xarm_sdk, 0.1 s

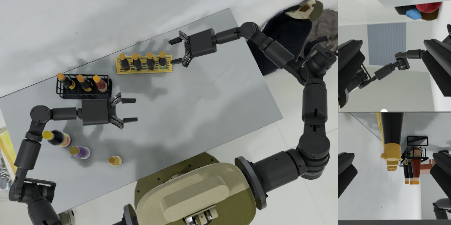R 582 -172 168, 26 81 -52, -95 31 0, 76. L 393 58 243, -28 -93 -24, 96 -29 0, 63. Camera 121 34 1503, 17 -7 -98, -39 -92 0
right.set_servo_cartesian([581.6, -171.8, 168.4, -179.6, 58.7, -107.5])
right.set_gripper_position(837)
left.set_servo_cartesian([392.9, 58.3, 243.3, 179.8, 76.1, 72.9])
left.set_gripper_position(685)

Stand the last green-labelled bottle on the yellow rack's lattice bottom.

right.set_servo_cartesian([580.1, -177.8, 181.7, -179.8, 58.7, -107.6])
right.set_gripper_position(846)
left.set_servo_cartesian([392.9, 58.2, 243.3, 179.7, 76.0, 72.8])
left.set_gripper_position(692)
